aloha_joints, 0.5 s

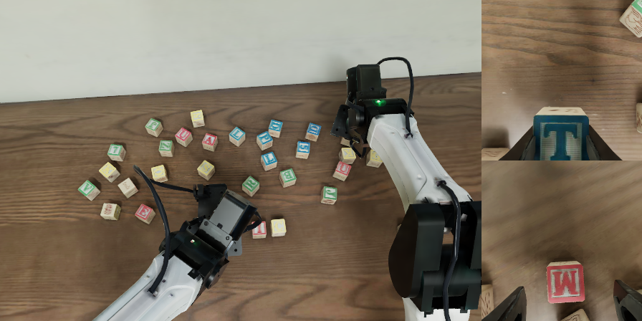R joints -2 139 118 -43 12 23, 576 -303 64, 42 -23 -88, -45 -89 2, 56. L joints -38 106 68 -29 -17 -34, 360 34 68, 47 1 -88, -1 -100 -1, 30. Camera 168 -15 749, 45 -2 -89, -7 -100 -1
[-0.664, 1.856, 1.189, -0.505, -0.296, -0.593, 0.32, -0.036, 2.422, 2.053, -0.745, 0.210, 0.394, 0.60]

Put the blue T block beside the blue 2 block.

[-0.674, 1.942, 1.097, -0.331, -0.306, -0.599, 0.16, -0.036, 2.462, 1.955, -0.603, 0.206, 0.386, 0.61]
